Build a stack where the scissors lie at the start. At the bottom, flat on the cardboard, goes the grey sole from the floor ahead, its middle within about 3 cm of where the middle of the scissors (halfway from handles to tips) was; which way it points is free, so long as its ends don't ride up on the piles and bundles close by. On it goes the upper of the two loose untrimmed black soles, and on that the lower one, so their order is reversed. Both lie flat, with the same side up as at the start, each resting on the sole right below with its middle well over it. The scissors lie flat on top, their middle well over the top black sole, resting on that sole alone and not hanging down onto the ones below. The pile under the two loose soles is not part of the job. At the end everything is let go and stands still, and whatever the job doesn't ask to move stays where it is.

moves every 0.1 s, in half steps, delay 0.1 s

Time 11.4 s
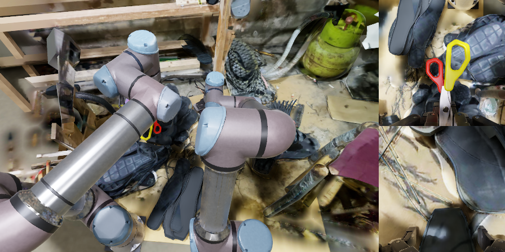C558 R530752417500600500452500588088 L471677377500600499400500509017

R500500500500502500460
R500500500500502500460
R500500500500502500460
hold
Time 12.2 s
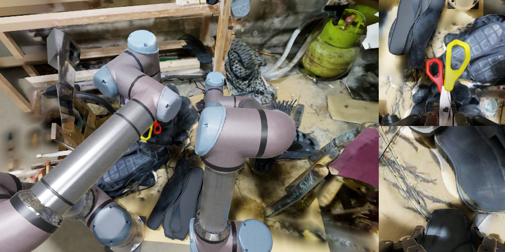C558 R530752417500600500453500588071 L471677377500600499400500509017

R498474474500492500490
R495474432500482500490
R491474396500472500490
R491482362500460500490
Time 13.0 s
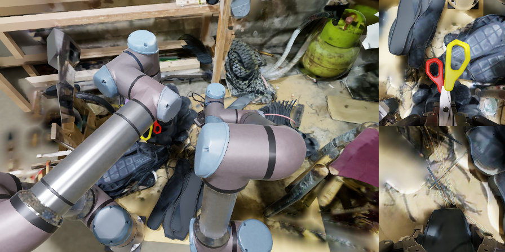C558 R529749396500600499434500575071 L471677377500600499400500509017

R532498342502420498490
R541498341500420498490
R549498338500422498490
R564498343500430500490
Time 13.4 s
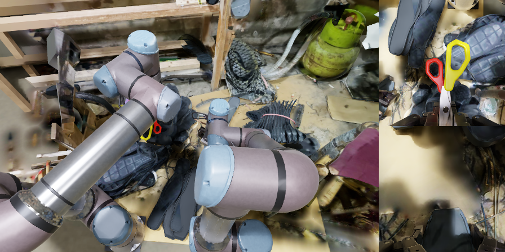C558 R532749376500600499414500550071 L471677377500600499400500509017

R576498349500438500490
R574502379502452500490
R568506405502466500490
R548514437502478500490
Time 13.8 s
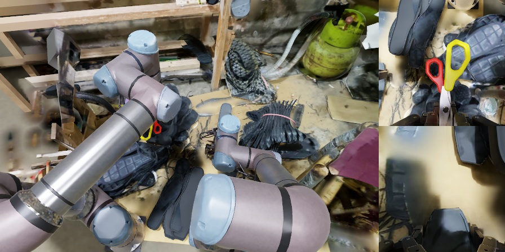C558 R540749360500600499404501528071 L471677377500600499400500509017

R532518464502488500490
R517516481500494500490
R509510491
R504506498
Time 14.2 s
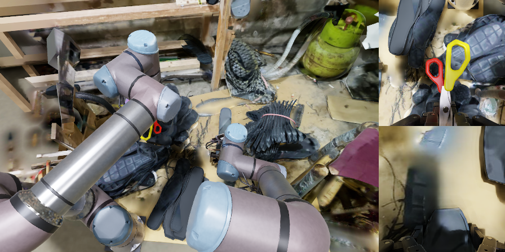C558 R545751352500600500402500520071 L471677377500600499400500509017

R502504498
hold
R500500500500498500514
R500498500502498500512
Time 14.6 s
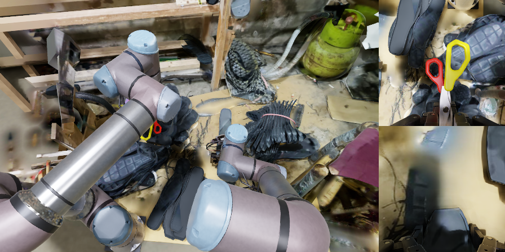C558 R546752352500600499402500519071 L471677377500600499400500509017

R500498502502498500512
R500498502502500500512
R500498502500500500510
hold
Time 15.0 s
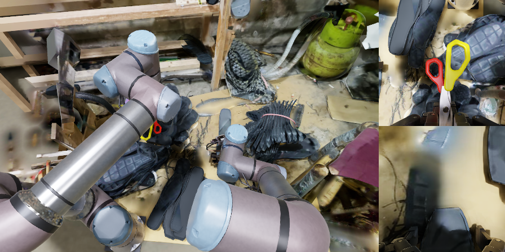C558 R546752352500600500402500519083 L471677377500600499400500509017

hold
hold
hold
hold
hold
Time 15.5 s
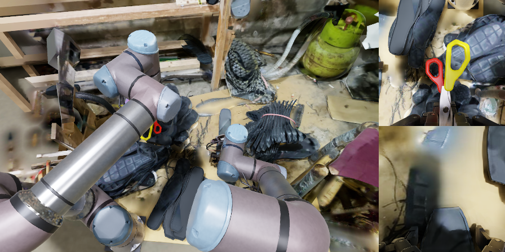C558 R546751352500600500402500519083 L471677377500600499400500509017

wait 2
R498478498500500500505
R498454496500500500505
R481414483502500500505
R464382470502500500505
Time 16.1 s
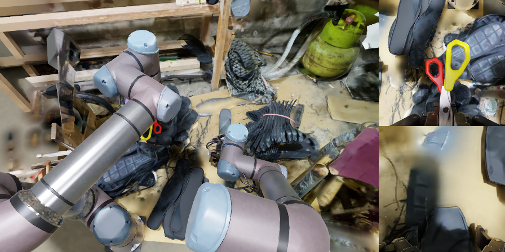C558 R545749352500600499402500519085 L471677377500600499400500509017

R432366448502502500500
R405358432500504500500
R378370416500508500500
R359382407500510500500
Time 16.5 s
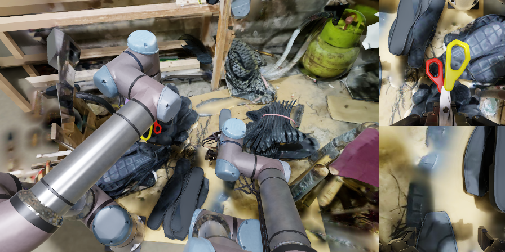C558 R538735347500600500402500520088 L471677377500600499400500509017

R353396404500512500500
R353408406502512500500
R376428420502510500500
R399444435502508502500
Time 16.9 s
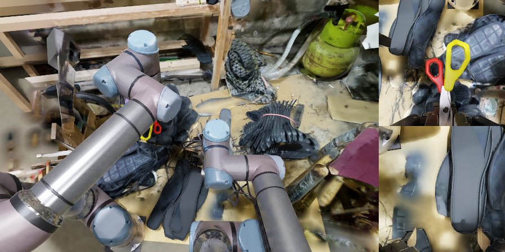C558 R521722336500600500403501524088 L471677377500600499400500509017

R433462456500506502500
R460476473
R479486485
R489494493
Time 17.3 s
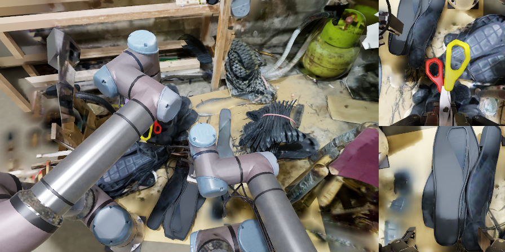C558 R512716330500600500404500527088 L471677377500600499400500509017

R496496496
hold
hold
hold
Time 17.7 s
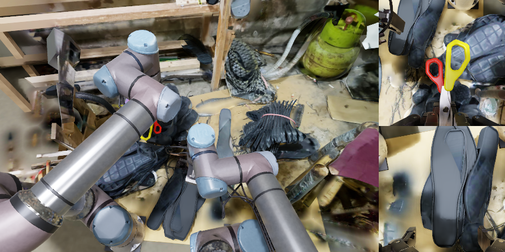C558 R511716329500600500404500527088 L471677377500600499400500509017

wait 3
R500522502500500500492
R500542502500500500492
R500580500500500498492
R500610498
R500618498
